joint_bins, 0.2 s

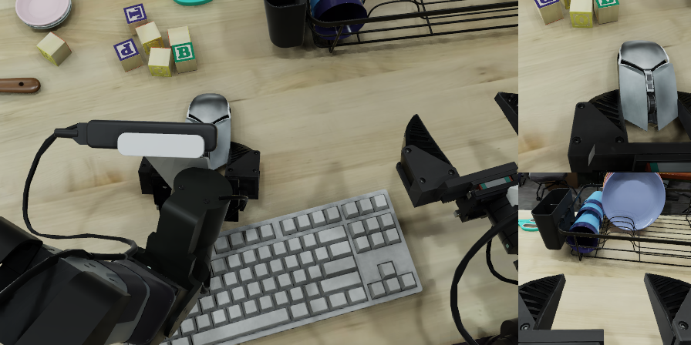R joints 2 3 2 -7 -2 -1, 263 -232 164, 99 7 -14, 8 -100 1, 93. L joints -41 105 23 50 -23 -14, 341 47 19, 84 -22 -49, -25 -97 0, 62. Camera 61 32 660, 34 -7 -94, -20 -98 0

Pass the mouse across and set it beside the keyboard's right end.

134 165 149 121 123 109 255 130 104 133 95 134 133 57
